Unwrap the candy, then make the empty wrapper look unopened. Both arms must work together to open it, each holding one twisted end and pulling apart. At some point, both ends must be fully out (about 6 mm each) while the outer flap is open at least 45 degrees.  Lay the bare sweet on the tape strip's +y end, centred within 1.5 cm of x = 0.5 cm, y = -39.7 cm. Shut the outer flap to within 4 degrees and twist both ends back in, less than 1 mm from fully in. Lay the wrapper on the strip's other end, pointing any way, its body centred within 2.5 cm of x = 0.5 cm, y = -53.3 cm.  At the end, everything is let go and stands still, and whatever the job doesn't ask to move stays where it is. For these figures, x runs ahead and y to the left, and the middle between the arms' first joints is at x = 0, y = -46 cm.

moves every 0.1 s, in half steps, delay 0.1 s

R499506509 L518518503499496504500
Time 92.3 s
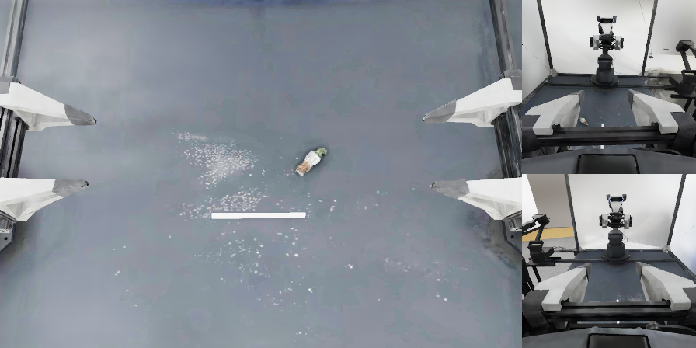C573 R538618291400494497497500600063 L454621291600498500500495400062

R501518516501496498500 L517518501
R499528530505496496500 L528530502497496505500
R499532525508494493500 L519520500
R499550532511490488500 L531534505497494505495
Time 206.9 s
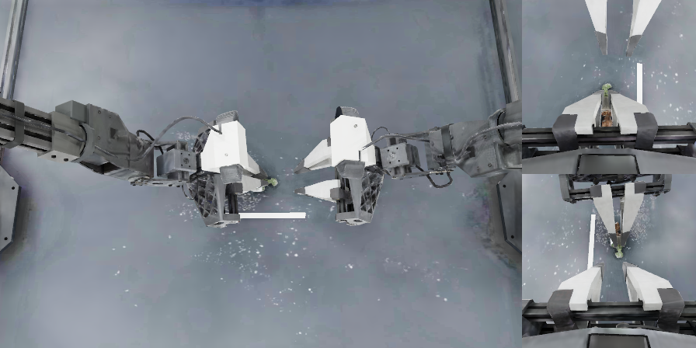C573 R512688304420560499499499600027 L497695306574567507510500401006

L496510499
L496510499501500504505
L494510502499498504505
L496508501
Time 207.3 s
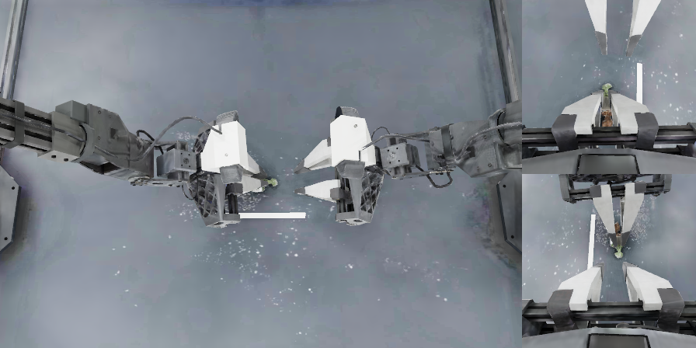C573 R512688304420560499499499600027 L497695306574567508510500401008

L494510502
L494510502
L494510502
L496508499499500502507
L496508499501500502507
L496508499501500502505
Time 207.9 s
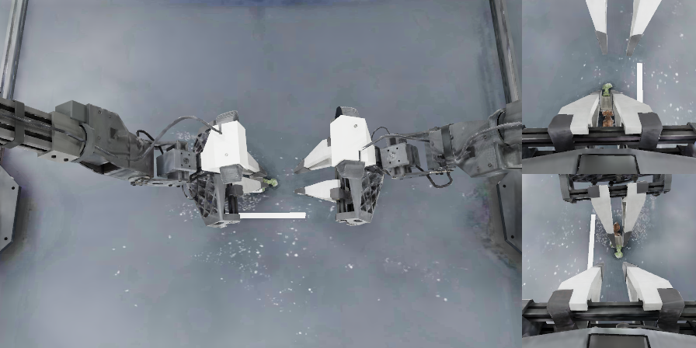C573 R512688304420560499499499600027 L496695306574567508510500401014

L496506499
L496506501
L498504501
L498504501
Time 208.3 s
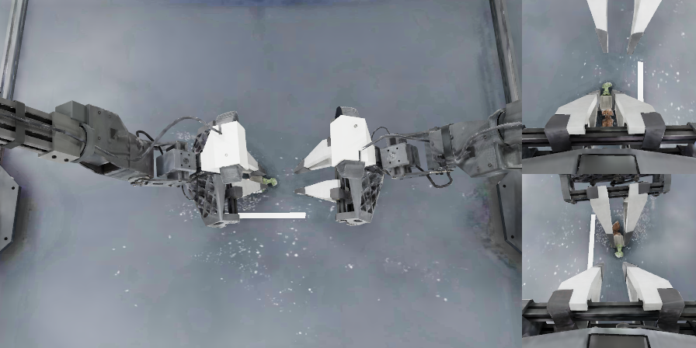C573 R512688304420560499499499600027 L496695306574567508511500401017

L498504501501500502505
L498504501501500502505
L498504501
hold
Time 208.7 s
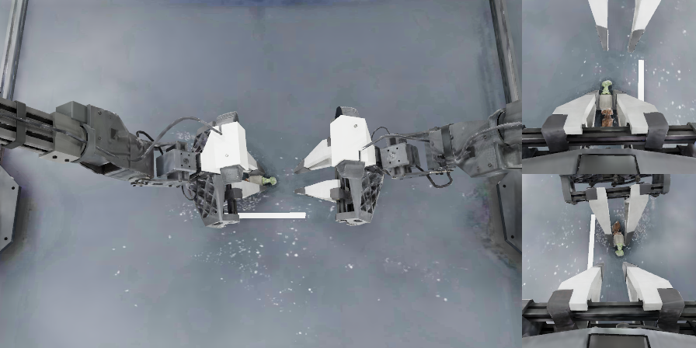C573 R512688304420560499499499600027 L496696306573568508511500401021

hold
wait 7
L502498499499500498494
L502498499499500498494
L500500500500500500489
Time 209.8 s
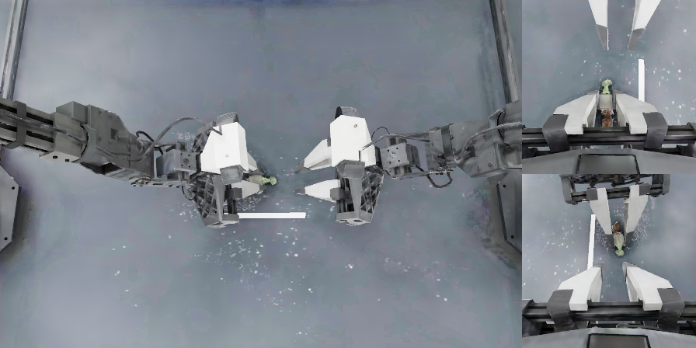C573 R512688304420560499499499600027 L496696306573568508511500401017

L500500500500500500490
L500500500498500501491
L500500500498500501494
L502498499500500500504
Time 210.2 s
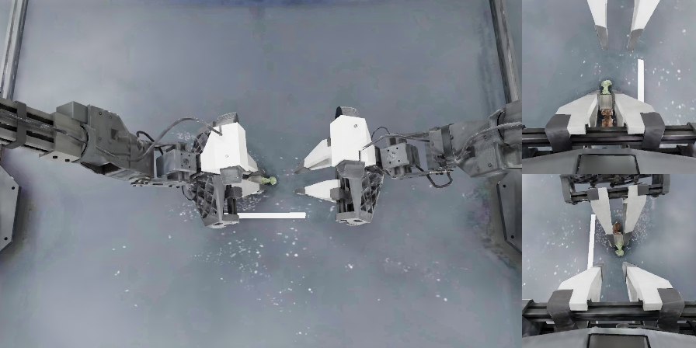C573 R512688304420560499499499600027 L496696306573568507510500400016

hold
hold
hold
hold
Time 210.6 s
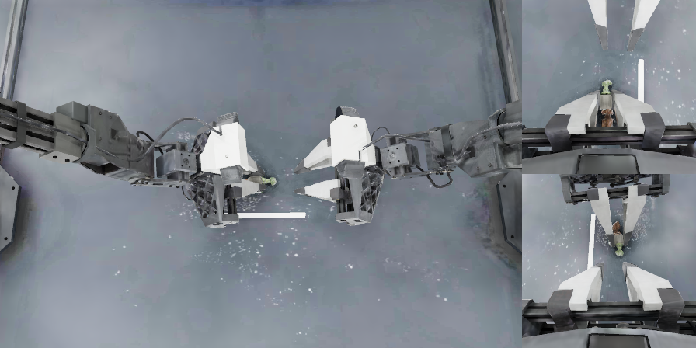C573 R512688304420560499499499600027 L496696306573568508510500401016

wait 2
L500490500
L500480500
L500470500
L504460501
L504454501
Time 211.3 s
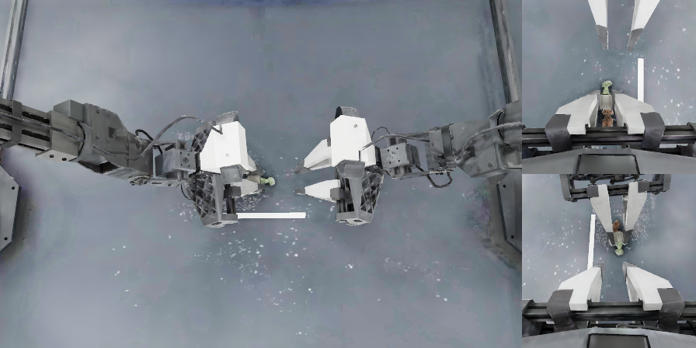C573 R512688304420560499499499600027 L495695306572569508510500401016

L506450500
L506460500
L507474502
L509480501
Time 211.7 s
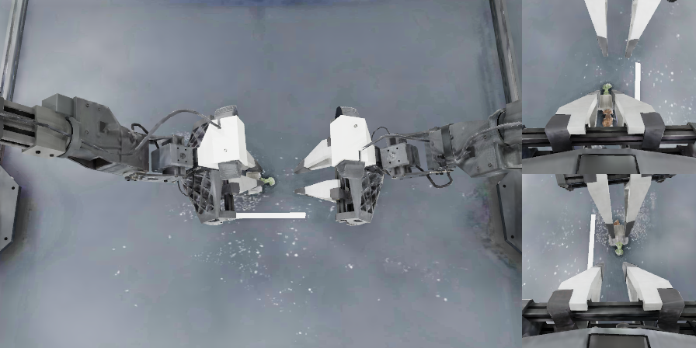C573 R512688304420560499499499600027 L495690306571570508510501401016

L509484501
L508484500
L508482500
L507484502
L509482501
L509482501
L508484500
L509482501498498494500
L509482501
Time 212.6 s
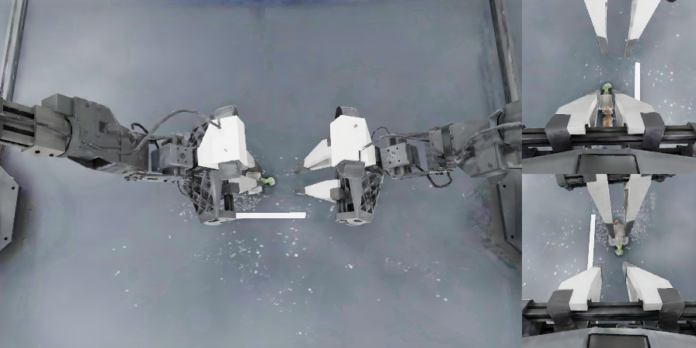C573 R512688304420560499499499600027 L495691306571570508510501401016

L509482501
L509482501
L508482500
L509486501
